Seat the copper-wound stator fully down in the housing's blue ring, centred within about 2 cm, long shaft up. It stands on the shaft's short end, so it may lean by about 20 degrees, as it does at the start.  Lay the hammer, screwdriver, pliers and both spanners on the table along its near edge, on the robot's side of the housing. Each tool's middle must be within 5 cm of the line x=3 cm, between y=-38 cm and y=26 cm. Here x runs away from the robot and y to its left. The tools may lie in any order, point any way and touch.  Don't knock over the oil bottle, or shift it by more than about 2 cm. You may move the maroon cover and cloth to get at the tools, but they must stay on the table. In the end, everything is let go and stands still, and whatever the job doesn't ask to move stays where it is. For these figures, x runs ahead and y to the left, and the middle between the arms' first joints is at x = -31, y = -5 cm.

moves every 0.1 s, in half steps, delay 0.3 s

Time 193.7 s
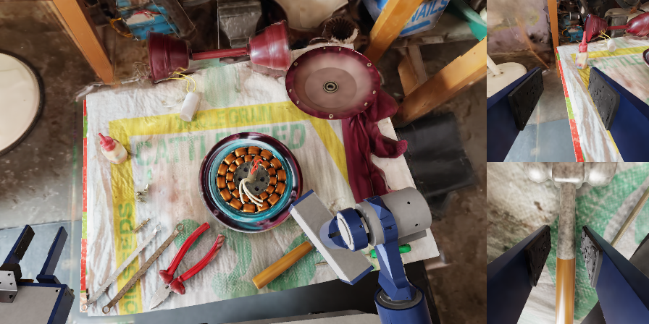C571 R547681269511599508558500418031e573634210 L424651269505541591600500495048e416644131

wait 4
R504466500
R508432501
R536418505511482495505
R564420508521464488505
R591438510530452483510
R607452512536444481508
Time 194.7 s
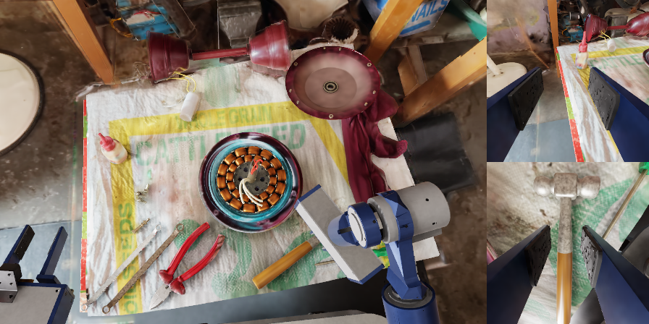C571 R549672270512599510560501420032e575634212 L424651269505541591600500495048e416644131

R616458511536442479509
R616458511536442479507
R602462509532448481500
R588468506526456484500
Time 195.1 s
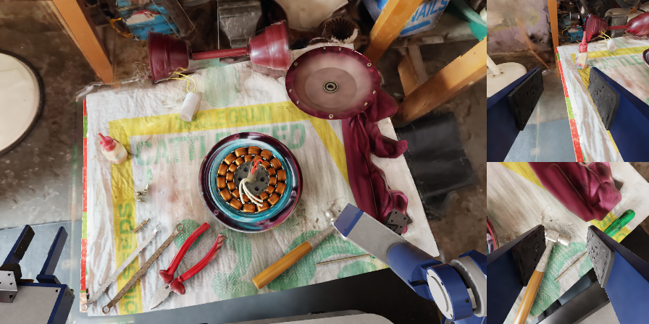C571 R572658272514590541589507454047e596643215 L424651269505541591600500495048e416644131

R564478506519468488500
R546484504515478491500
R522492502506490497500
R510498501
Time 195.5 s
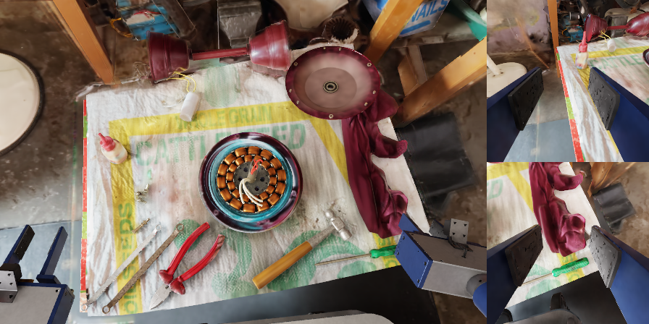C571 R589652274508580559599502484049e619648214 L424651269505541591600500495048e416644131

hold
hold
hold
hold
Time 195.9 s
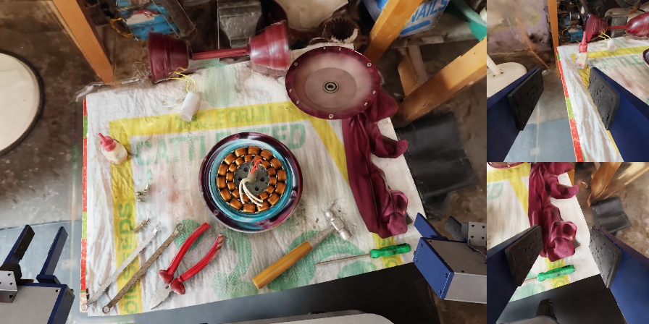C571 R593650274506577564600500491049e631646216 L424651269505541591600500495048e416644131

hold
hold
hold
hold
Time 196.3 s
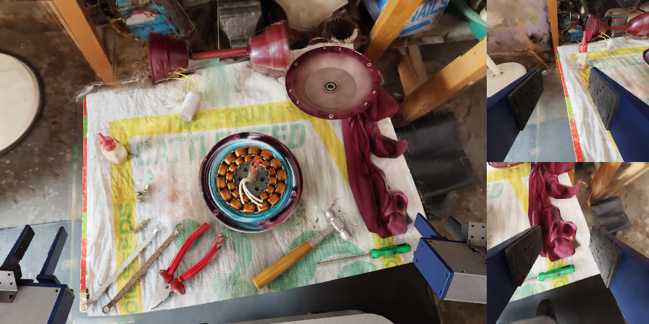C571 R593650274506577564600500491049e631646216 L424651269505541591600500495048e416644131

hold
hold
hold
hold
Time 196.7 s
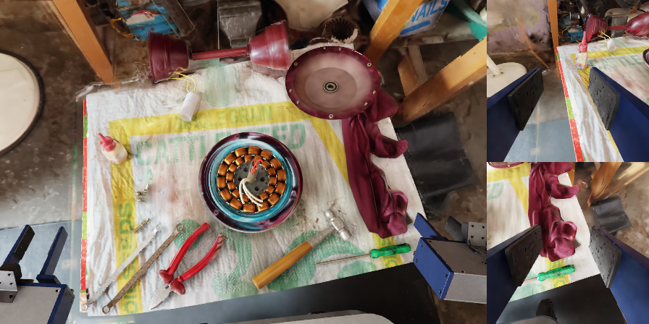C571 R593650274506577564600500491049e631646216 L424651269505541591600500495048e416644131

hold
hold
hold
hold
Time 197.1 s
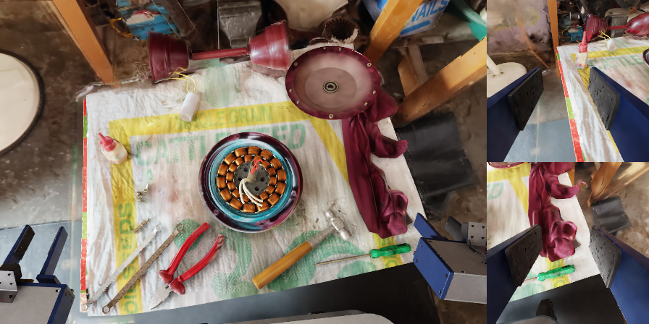C571 R593650274506577564600500491049e631646216 L424651269505541591600500495048e416644131

done
